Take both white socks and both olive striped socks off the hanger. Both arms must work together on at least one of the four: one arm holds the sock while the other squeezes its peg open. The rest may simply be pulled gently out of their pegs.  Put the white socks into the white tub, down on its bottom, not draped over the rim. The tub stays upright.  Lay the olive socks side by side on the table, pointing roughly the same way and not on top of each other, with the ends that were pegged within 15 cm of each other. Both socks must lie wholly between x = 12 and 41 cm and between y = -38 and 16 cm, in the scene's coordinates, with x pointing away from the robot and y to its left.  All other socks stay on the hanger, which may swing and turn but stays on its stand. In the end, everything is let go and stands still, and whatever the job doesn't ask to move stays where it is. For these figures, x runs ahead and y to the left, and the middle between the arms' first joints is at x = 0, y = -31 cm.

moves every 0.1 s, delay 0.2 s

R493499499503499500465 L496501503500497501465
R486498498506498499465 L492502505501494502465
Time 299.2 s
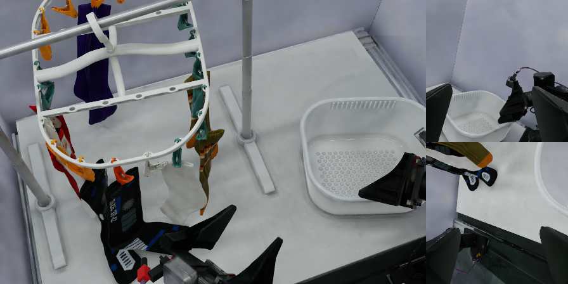C557 R580715358417535543552578535085 L515655314547449572571473435085

R475496498512496499474 L484505511501487504475
R466492502517497500500 L478507515502482506500
R450488507526498500500 L469512520502475510500
R437483509535497501500 L461515524502470513500
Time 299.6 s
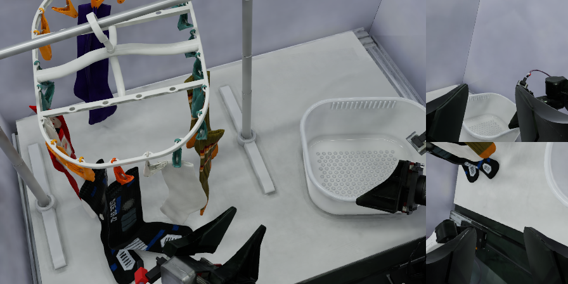C557 R576716355415536538550575542050 L512655316540449576577474442050

R427477510543496502500 L453516524501466516500
R423472512547496504500 L451516523500466518500
R422466512549495507500 L449516518498469519500
R420459508550492509500 L448516517496470520500
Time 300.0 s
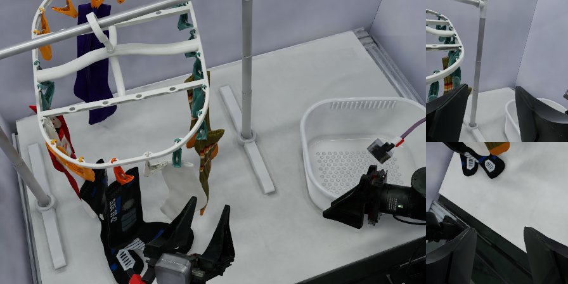C557 R557718352412532535547558566050 L497660325514453587595482476050

R417451506549491510500 L436521517492469519500
R413442503548490512500 L431524518489470517500
R414436505539495514500 L427530516485475514500
R417442507530499514500 L424532512483478512500
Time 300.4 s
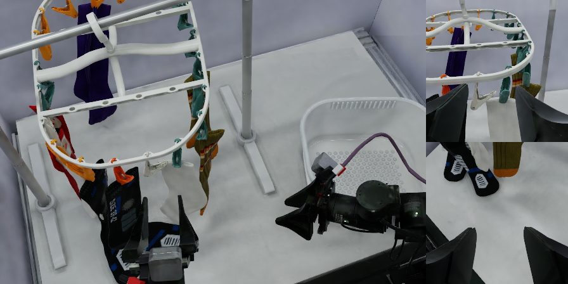C557 R533721353409525534540523589050 L478666329487458590599497513050

R431452509520505512500 L427535508482485509500
R443459510512507511500 L429537505483490507500
R462465509508507509500 L435544506483499503500
R474468507505506509500 L440549507484505499500
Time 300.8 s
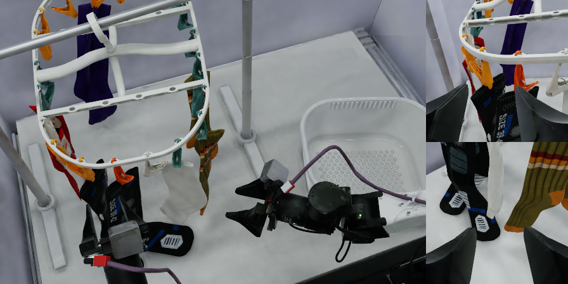C557 R508714354407512535535500594050 L453677332464474590592508539050

R486472505504505508500 L452553512486513496500
R491474502503503507500 L463554516489519494500
R494476500502502507500 L479547518493521495500
R495476499502501507500 L490538517495521497500
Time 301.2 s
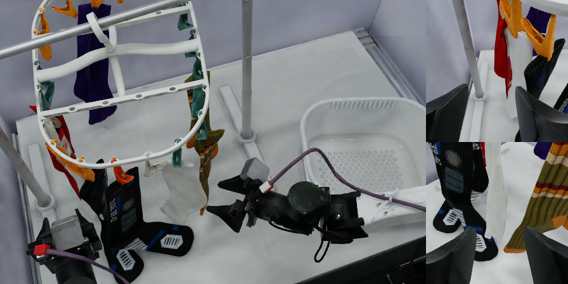C557 R501712356409509539539498592050 L431694334463493593593505537050

R495477499502501506500 L498523512498517500500
R495477499502501506500 L503509508500513504500
R495479499502501506500 L503499504501509505500
R497486499501501504500 L502495502501505506500
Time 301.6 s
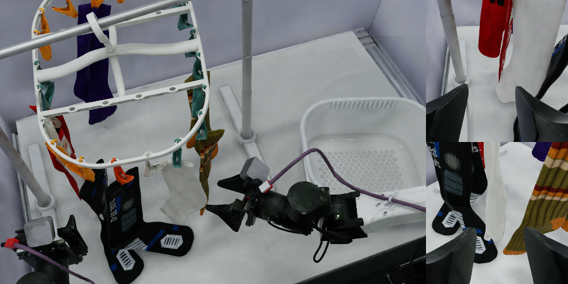C557 R501710356409507540540498592050 L425710339479503598598494521050

R499496500 L501494501501503505500
L500494500501502505500
R500503500 L500495500500502504500
R500502500 L500495500500502504500
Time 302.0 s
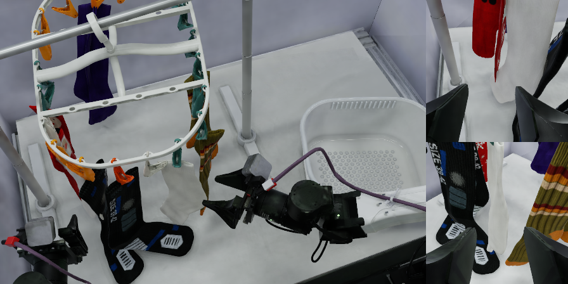C557 R500705356409502541541499591050 L426710340484503599599495516050

L499496500500501503500
L498496500
L498496500
L498496499
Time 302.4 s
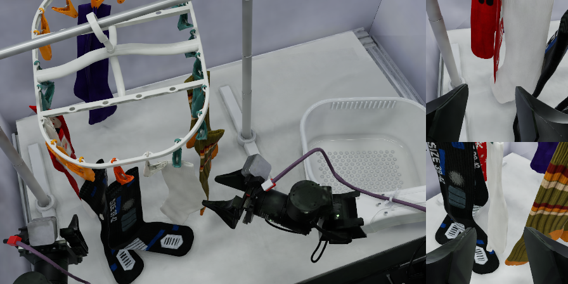C557 R500705356409502541541498591050 L426710340485503599599497515050

L498496499
L499497499
hold
hold
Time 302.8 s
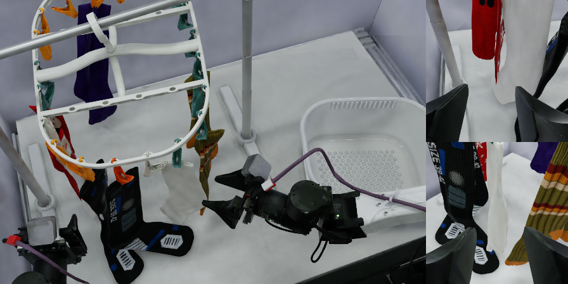C557 R499705356409502541541498591050 L426709340485502599599498515050

hold
hold
hold
hold
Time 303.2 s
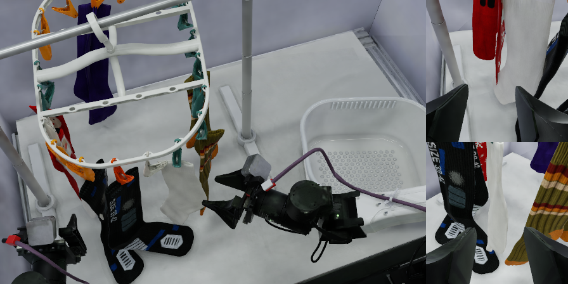C557 R500705356409503541541498591050 L426709340485502599599499515050

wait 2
R496499501 L502500504
R492498503 L504499507500501500500
R481496506 L509499517500503500500
R473498510 L514498525500505500500
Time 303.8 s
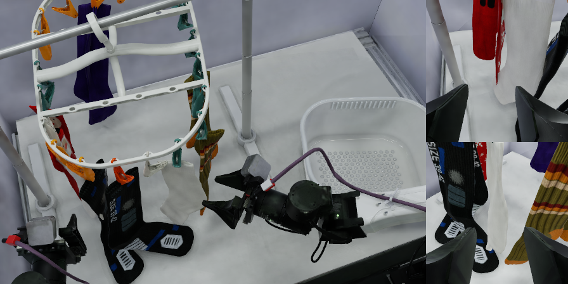C557 R499705356409503541541498591050 L426709340485502599599499515050

R468501514 L518497535500506500500
R468505516 L517497538500505500500
R474507517 L511500538
R478507516 L507502535500500498500
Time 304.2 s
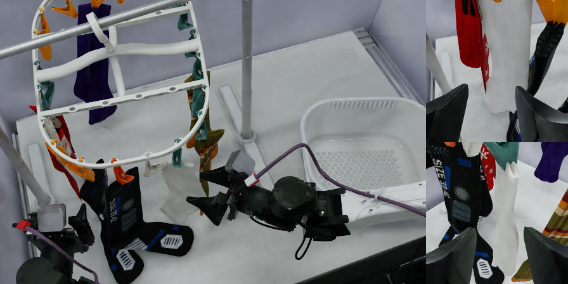C557 R491702357409501541541499591050 L431708347493502600600500507050

R485506511 L502502530
R489505508 L500501525500497499500
R495505506 L498499518501497500500
R498505506 L498498514501497500500
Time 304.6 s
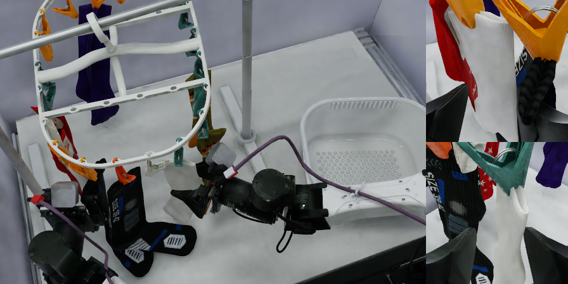C557 R484703360409502542542499591050 L435709357497503600600499504050

R499505506 L498498509
R500504506 L498498507
R500504506 L499498505
R500504505 L499499505
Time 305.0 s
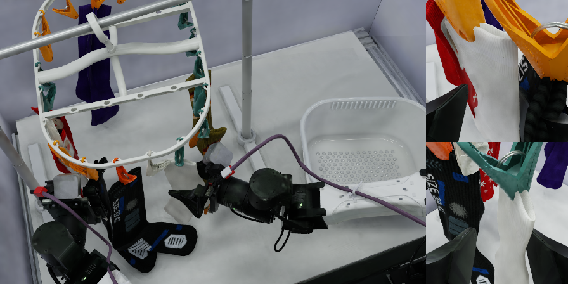C557 R483703361409502541541499591050 L435709361495503600600499505050

R500504505 L500499505
R499503503 L500499505
R499502501 L500499504
L500498502
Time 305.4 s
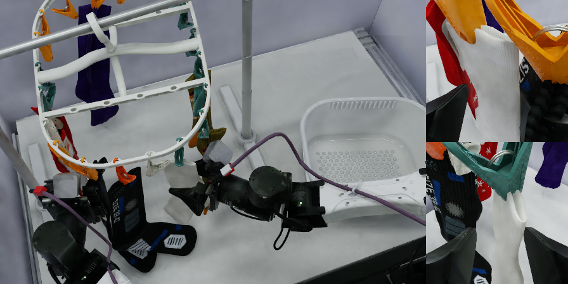C557 R483704362409503541541498591050 L434709361494503600600499506050

L500498501
hold
hold
hold
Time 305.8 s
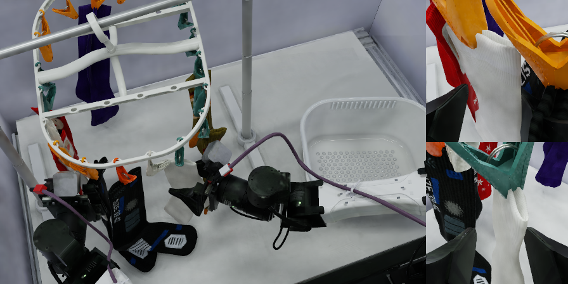C557 R483705362409504541541498591050 L434708362494502600600498506050

hold
R500499500500500501460 L500500500500500501460
R501499500500500501460 L500500500500500500460
R501500500500500500461 L500500500500500500460
R501500500500500500487 L500500500500500500487
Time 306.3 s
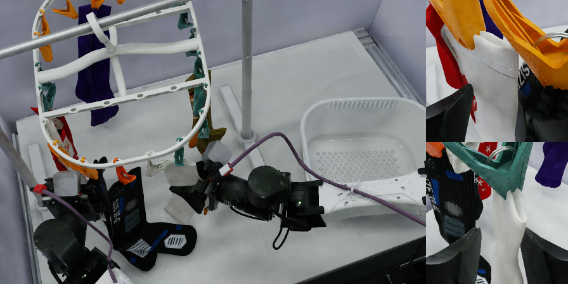C557 R483704362409503541541498591026 L434708362494502600600498506026

R500500500500500500494 L501500500500500500495
R500500499
R501500500
hold
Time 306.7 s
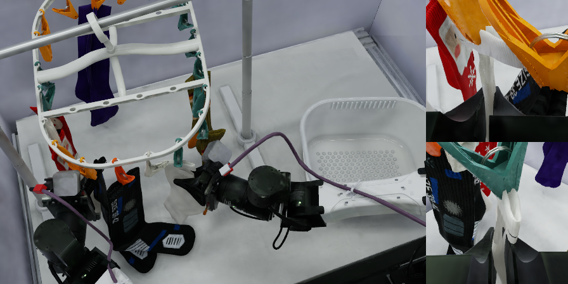C557 R483704362409503541541498591004 L434708362493502600600499507004

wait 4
R500503500 L500504498
R500506500 L500507498
R500515500 L499515495
R500524500 L497523493
R501533500 L496532491
R500543500 L496540490
R500548499500500496496 L498544489497501496497
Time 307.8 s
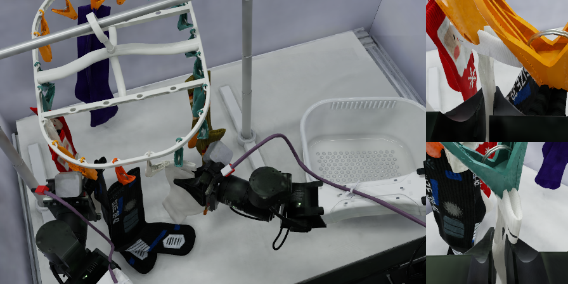C557 R483704362409501541541499591004 L434708362493500600600501507004

R499551498500499495496 L501543489496502495497
R499546498500499494496 L501528492498502498497
R500536498500499495496 L500516493
R500525497500499496496 L500511494
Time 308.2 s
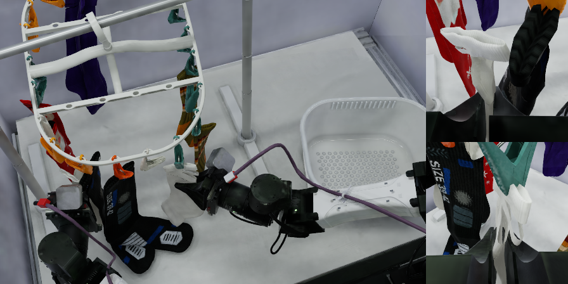C557 R483711363409499542542500591004 L433719360493502600600498507004

R501523497500499495496 L501511494
R501524497500499495496 L500511494
R501525497500499494496 L500512495
R501525497500499494496 L500512495
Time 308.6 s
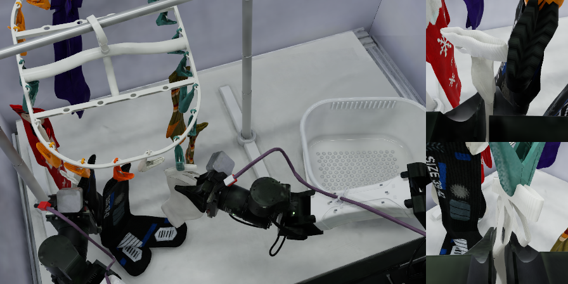C557 R483713363409498541541500591004 L433719360494501600600500506004

R501525497500499494496 L500513495
R500523498500499493496 L500512495
R500516499500500495496 L501508497
L501507499
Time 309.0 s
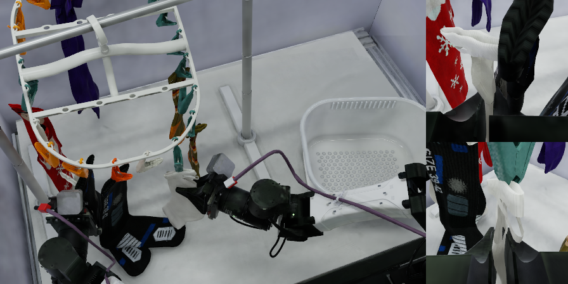C557 R483717363409500541541499591004 L433720359494501600600500506004

R500487500 L501505500
R500483501501501504496
R500483501500501504496
R500484501500500504496
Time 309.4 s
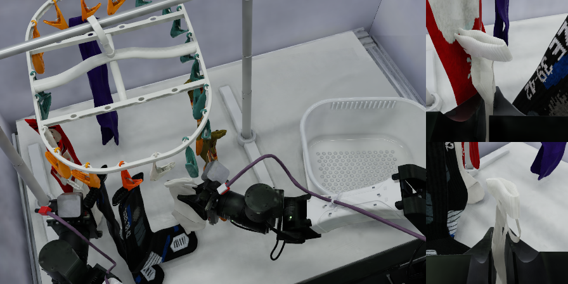C557 R483724362409507541541497591004 L433722358494502600600499506004

R499484501500500504496
R499484500500500504496
R499484500500500504496 L500498500
R499485500500500504496 L500497500
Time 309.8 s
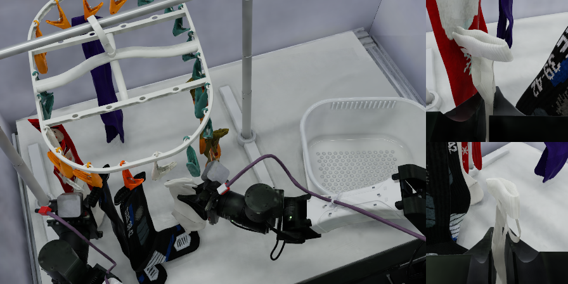C557 R483724362409507541541497591004 L433723358494503600600498506004

R500485501500500504496 L500497500
R499486500500500504496 L500497500
R499490500500500503496 L500497500
R499494499 L500497500
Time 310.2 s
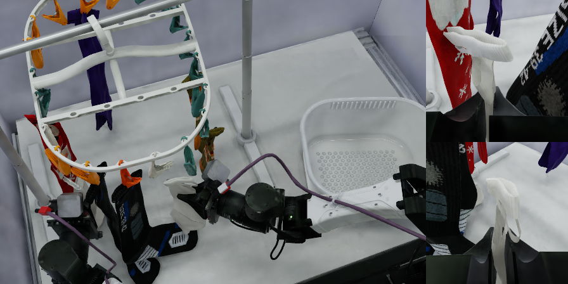C557 R483722362409505541541497591004 L433723358494503600600498506004

L500497500
R500502500 L500497500
R500502500 L500497500
R500502500 L500497500
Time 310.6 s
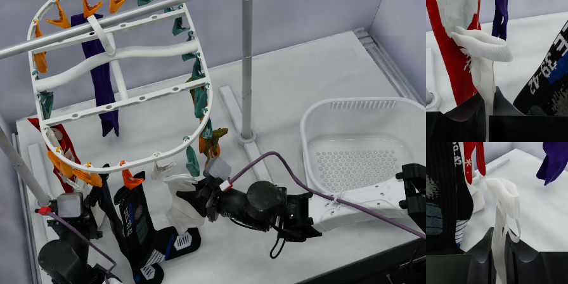C557 R483719362409503541541498591004 L433723358494503600600498506004

R500503500 L500498500
R500503500
R500503500
R500503500
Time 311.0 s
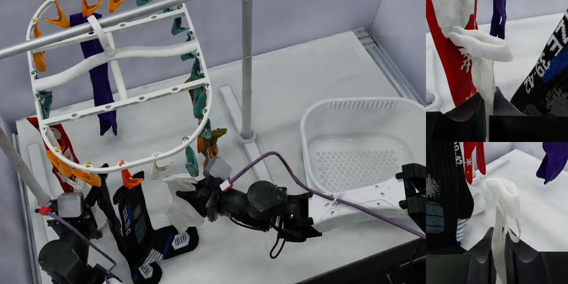C557 R483719362409503541541498591004 L433722358494502600600498506004

R500503500
R500503500
R500503500
R506500496 L497498496500498500497
R511498492 L494496491499496500497
R526490481500502499496 L487492477498490500497
R541483470 L481489465496485499497
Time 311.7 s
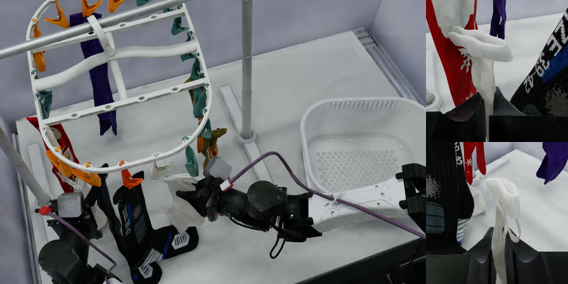C557 R483719362409502541541498591004 L433722358494502600600499506004

R557473467500504499496 L479484451493478497497
R567466472500504498496 L480482442490473495497
R572464492500506496496 L490479439487469491497
R573468508500507494496 L499475439486468489497
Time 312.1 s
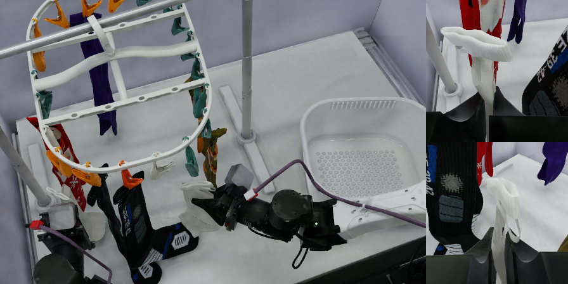C557 R494709353408499540540499592004 L429715347479503598598502521004

R572475519500507491496 L511475440484467485497
R570486522499507489496 L518479439482466481497
R569497530498510487496 L529480448480472478497
R568505535497513486496 L540478456478479478497
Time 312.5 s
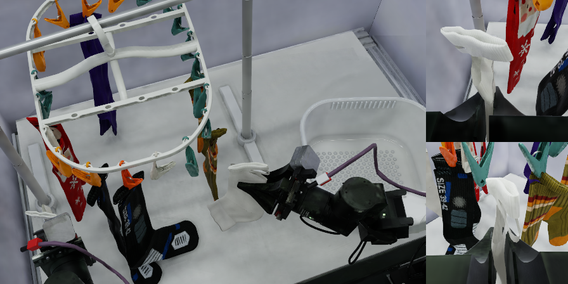C557 R517685352410491543543503590004 L430698330451509587587505549004

R567517543494520486496 L552482476478493478497
R566524549492525486496 L562485493478506479497
R564531556489531488496 L562491506479514480497
R563534560488535490496 L558494511479516481497
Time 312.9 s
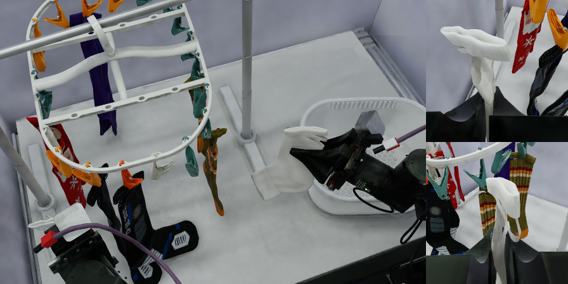C557 R541673363417490555555506584004 L443680319438524575578506562004

R564533563487538492496 L553498511482517484497
R565530563486539494496 L550498510485516487497
R566530562486538496496 L548501509490515490497
R566528560486537498496 L549500511494516493497
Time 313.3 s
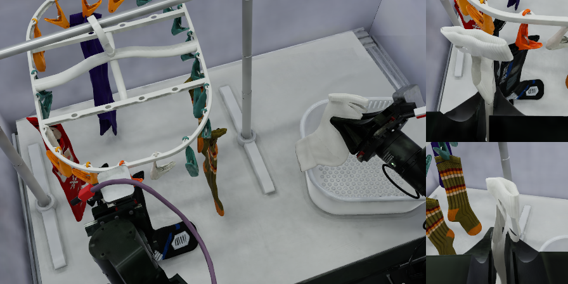C557 R562674380440496580579512560004 L464671325463540584592504539004

R560539551486532501496 L553503515499520494497
R553551543485526503496 L553504518504521495497
R537570530485517505496 L556506522509524496497
R524589521484510505496 L561508526513526496497
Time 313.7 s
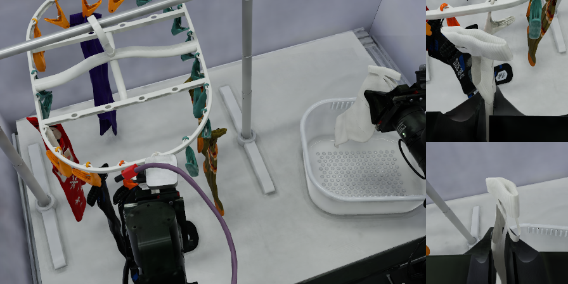C557 R583679398473504596595519526004 L483670328490545588599500512004

R512596513484503505496 L561503530517527496497
R508590511485500507496 L560498533519526496497
R512579511486499508496 L552493532518522495497
R517572511487499507496 L548490528517521495497
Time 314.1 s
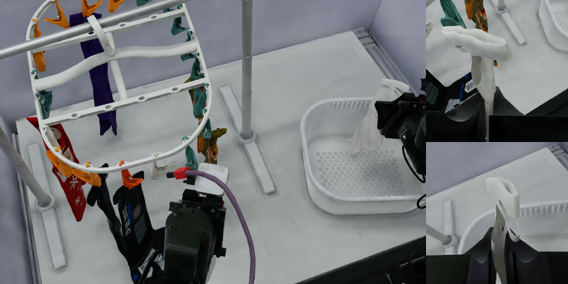C557 R595702405487516598596526509004 L502676331520540590598498479004

R522566511486498505496 L538488521515517496497
R525563510486497503496 L530488516512513497497
R527561510485496501496 L520489511509509498497
R526564508484495499496 L514491509507506498497
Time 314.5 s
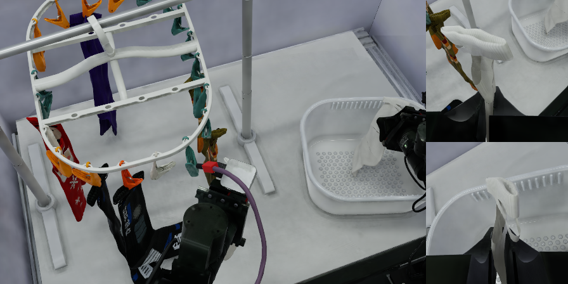C557 R603721408489526596595533502004 L513677338537529588592499462004

R521564507484493498496 L509495508504504499497
R517565507484492497496 L507499507502502499497
R511564505486492497496 L506499506
R507560503488493498496 L506500506
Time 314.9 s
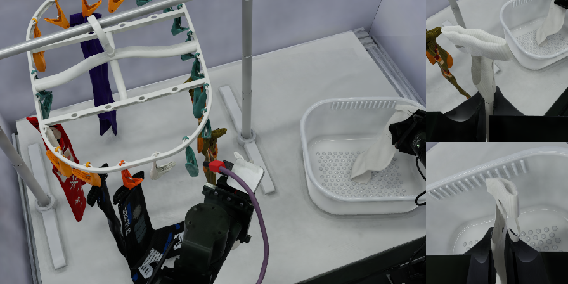C557 R615734412491536593594535495004 L516675338542524588590500457004

R503555501490494498496 L505500506
R503547502493495498496 L504502505
R503540502495496498496 L503502503
R504537501495497498496 L502503502
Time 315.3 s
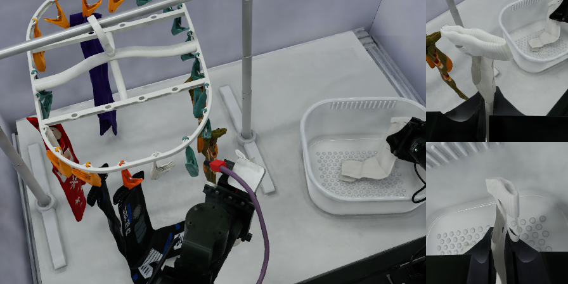C557 R618750414489547587594534494004 L517674339542522588590500457004

R503530498496497498496 L501502500
R502524498496498498496
R502521494496498498496
R502521493495498498496
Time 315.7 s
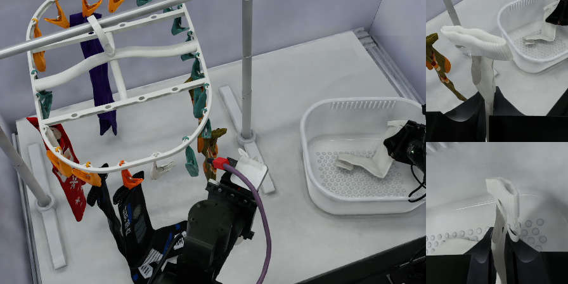C557 R619756416487548587594533495004 L518675340543522587590500456004

R502521491494498498496
R502521491494498498496
R502521490494499498496
R502521490494499498496
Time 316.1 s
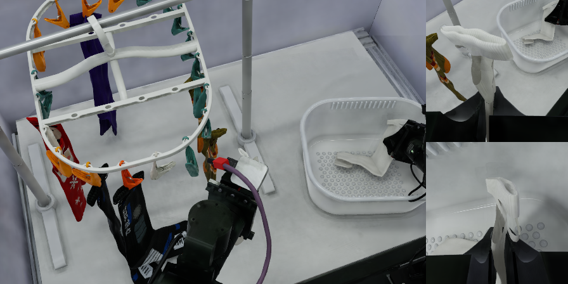C557 R619756417487547587594534496004 L518675340543522587590500456004

R502520491494499498496
R501515493495499498496
R500507497497499499496
R500501498
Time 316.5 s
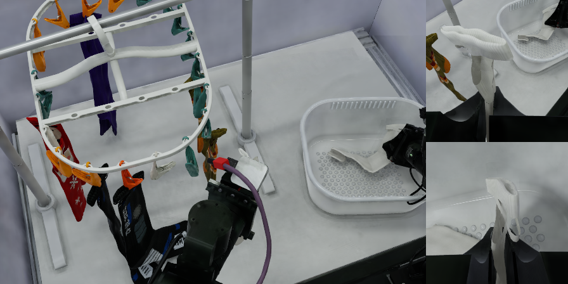C557 R619761415487551585595532496004 L518675340543522587590500456004

hold
hold
hold
hold
